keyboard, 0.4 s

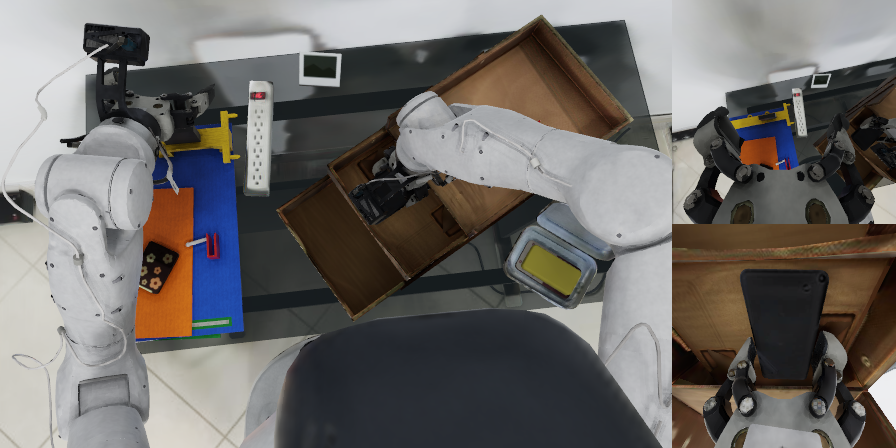R 118 980 280, -12 99 -8, -57 0 82, 80. L -242 690 346, 6 59 81, 100 0 -8, 120. Camera 1056, 0 98 20, 100 0 0

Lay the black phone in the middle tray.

R> z13
